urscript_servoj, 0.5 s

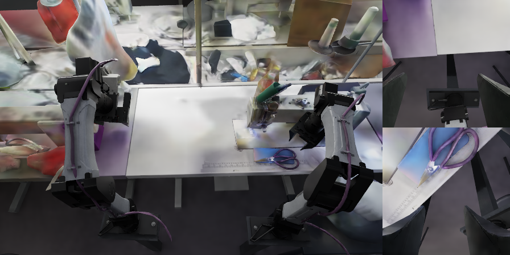R joints -16 89 86 -76 2 30, 274 -349 180, 18 -9 -98, -72 -69 -7, 48. L joints 10 86 109 -88 5 10, 271 318 296, 44 -1 -90, -3 -100 0, 87. Camera -162 23 889, 57 4 -82, 4 -100 -2
servoj([-0.2857, 1.5531, 1.5043, -1.3197, 0.0364, 0.5159]) # right
rq_move(115) # right
servoj([0.1761, 1.4987, 1.9099, -1.5370, 0.0911, 0.1768]) # left
rq_move(0) # left

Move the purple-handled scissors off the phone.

servoj([-0.3603, 1.7029, 1.4169, -1.2268, 0.0335, 0.8528]) # right
rq_move(118) # right
